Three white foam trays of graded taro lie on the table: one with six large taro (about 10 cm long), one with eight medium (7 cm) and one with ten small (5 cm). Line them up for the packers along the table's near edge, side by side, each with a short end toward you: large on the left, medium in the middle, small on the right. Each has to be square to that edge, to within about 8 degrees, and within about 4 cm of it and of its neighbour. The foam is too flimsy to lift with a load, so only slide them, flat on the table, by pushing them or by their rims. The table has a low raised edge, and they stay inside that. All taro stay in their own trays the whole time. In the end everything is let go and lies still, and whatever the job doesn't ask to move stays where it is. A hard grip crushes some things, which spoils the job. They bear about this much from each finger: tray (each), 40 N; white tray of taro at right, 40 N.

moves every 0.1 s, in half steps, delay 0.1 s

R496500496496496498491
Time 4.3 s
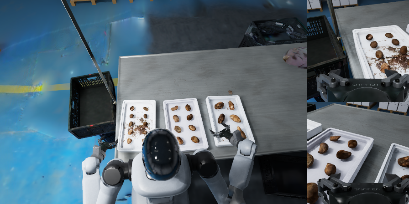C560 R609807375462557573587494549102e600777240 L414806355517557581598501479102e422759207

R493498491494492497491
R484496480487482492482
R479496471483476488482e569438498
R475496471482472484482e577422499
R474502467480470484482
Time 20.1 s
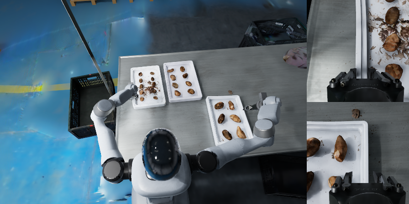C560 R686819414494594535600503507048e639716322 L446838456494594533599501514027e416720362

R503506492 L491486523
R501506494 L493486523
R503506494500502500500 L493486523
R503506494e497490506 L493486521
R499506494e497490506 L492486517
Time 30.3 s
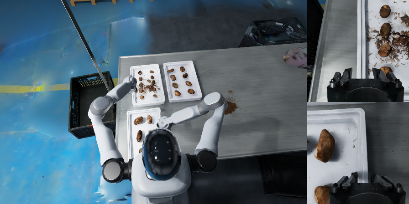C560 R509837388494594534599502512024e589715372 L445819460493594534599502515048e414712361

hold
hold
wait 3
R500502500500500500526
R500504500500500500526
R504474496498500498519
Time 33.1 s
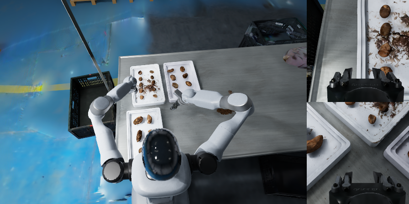C560 R533815422469592523558499581048e610693354 L445819460493594534599502515048e414712361

R542508539500484496500e464470516
R547510542501468494500
R548508540503484494500
R544512537500484496500
R546516542498468498500
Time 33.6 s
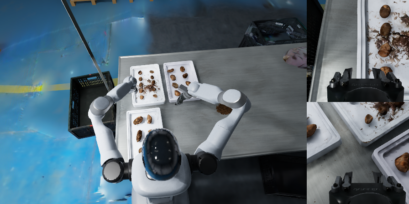C560 R541815432467592520543496590048e605689357 L445819460493594534599502515048e414712361

R544514537500484496500
R546514540503484494500
R546516542500470496500
R542514537500484496500
R540514537500486496500
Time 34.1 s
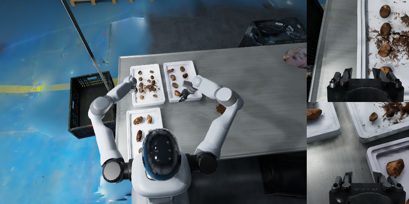C560 R550817441464593510517495599048e598695363 L445819460493594534599502515048e414712361

R536514532500478496500
R542516541503482494500
R527512523500490496500
R522512517500492498500
R522512517500490498500
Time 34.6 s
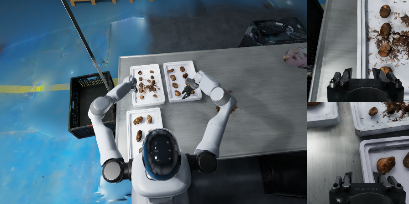C560 R556818449464593505501495600048e593702368 L445819460493594534599502515048e414712361

R522512519500492498500
R518510516500492498500
R517508512500494498500
R515508510500496498500
R513508510500496498500
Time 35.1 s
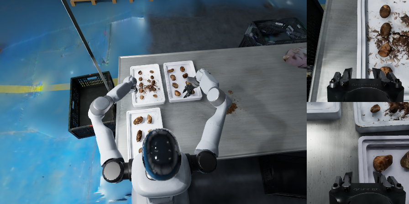C560 R559819452464593503492494600048e590707370 L445819460493594534599502515048e414712361

R511508507500496498500
R511508507500496498500
R509508505
R508506503
R506506501
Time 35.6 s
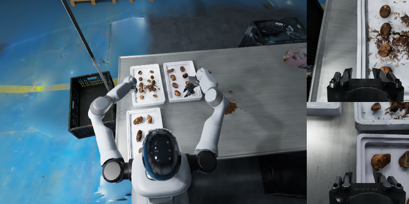C560 R561820454465593502489494599048e588710371 L445819460493594534599502515048e414712361

R504506498
R502506496
R502504496
R504504498
R504504498
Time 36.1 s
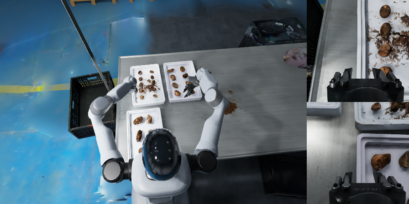C560 R561820454465594502488494599048e588711372 L445819460493594534599502515048e414712361

R504502500
R502502498
hold
hold
hold
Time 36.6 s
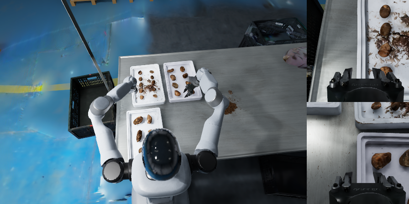C560 R561821454465594502489494599048e588712372 L445819460493594534599502515048e414712361

hold
R500526500
R500552502
R498572498
R498574502
R498546502
R498526502500500500491
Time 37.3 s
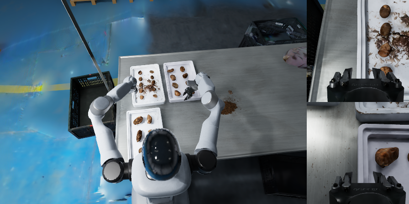C560 R562834454465594501489495599048e585721373 L445819460493594534599502515048e414712361

R497518506502498500491
R496516502500498500482
R496508500500500500482
R498498504502500500482
R498498500500500500482
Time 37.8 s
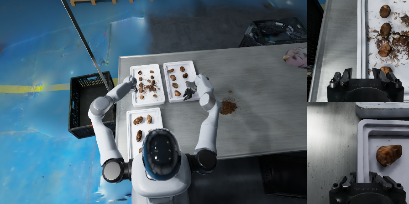C560 R561838454465594502489494599029e584724373 L445819460493594534599502515048e414712361

R501492490500500500483
R502486480500500500491
R504488462500502500491
R506490450500502502491
R505492436500502502490
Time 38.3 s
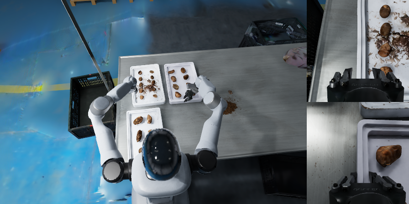C560 R562837448466594502490494599028e589717371 L445819460493594534599502515048e414712361

R504494430
R501492442500502502490
R499492441
R501492436500504500490
R501494442
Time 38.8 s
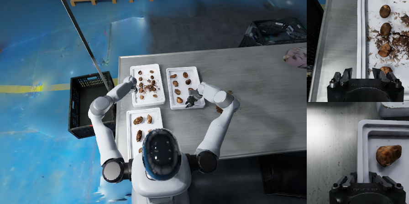C560 R565837433466594503493494600028e600705365 L445819460493594534599502515048e414712361

R497494441502502502490
R498494433
R499492439500502502490
R497492441
R497494437502502502490
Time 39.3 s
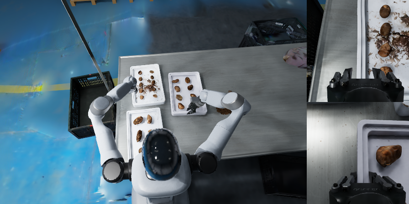C560 R566837417466594503496495600028e609697357 L445819460493594534599502515048e414712361

R497494441502504502490
R495494441
R493492435500502500490
R495494443e537494462
R493494441e539498456
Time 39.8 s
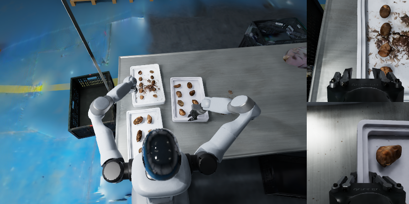C560 R567837400467594504498495600028e617693349 L445819460493594534599502515048e414712361

R491494437502502504490
R489492442
R496498433500502500490
R497502419
R493502421
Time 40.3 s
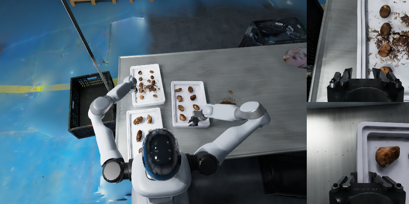C560 R566835387466594508500492600027e625692339 L445819460493594534599502515048e414712361

R495502423
R497500423498502502490e534510448
R500500500500500500490
R500500500500500500490
R506500517
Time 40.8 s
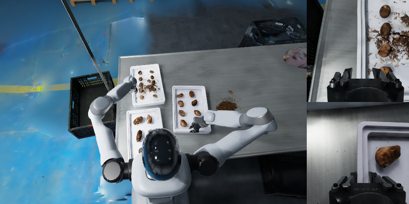C560 R567836376467594506501494600027e630693331 L445819460493594534599502515048e414712361

R503500506
R501500508
R501500508
R501500508
R499502508500500502522
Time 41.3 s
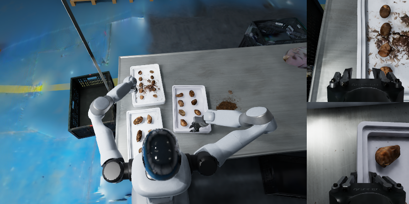C560 R567836377467594506501493600027e629693332 L445819460493594534599502515048e414712361

R499504508500500502522
R499506506500500502517
R498508502500500502505
R500506502500500500491
R498504502500500500491
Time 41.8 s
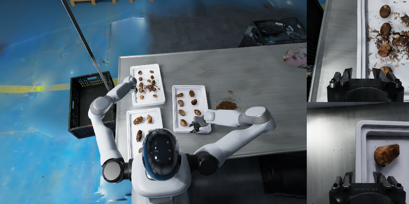C560 R567837378466594506501494600047e629694333 L445819460493594534599502515048e414712361

R496502502500500500482
R498500500500500500482
R498498500500500502482
R500498504500500500482
R500492496500500500483
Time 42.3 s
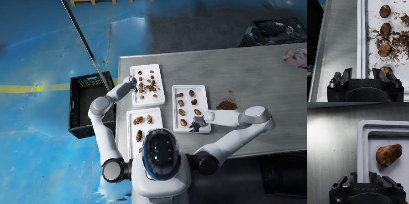C560 R567838377466594506501494600028e629694333 L445819460493594534599502515048e414712361

R501484488502500500491
R499488470502498502491
R495492457500498502491
R495496439
R494496427e529508441
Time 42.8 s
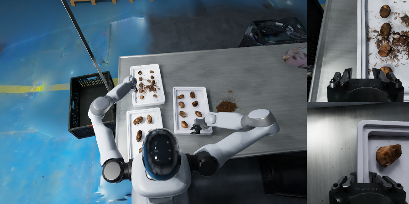C560 R568836371467594506501494600028e632693327 L445819460493594534599502515048e414712361

R494496449e523510456
R490494450500498504490
R493494437502496502490
R490496445
R486494446500496502490
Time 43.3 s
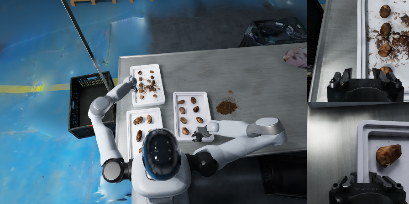C560 R569836356466594506500494600028e636693317 L445819460493594534599502515048e414712361

R489496436500494502490
R486494446
R482496446498494502490e499490490
R479496435500492500490e499490492
R478496445500494502490
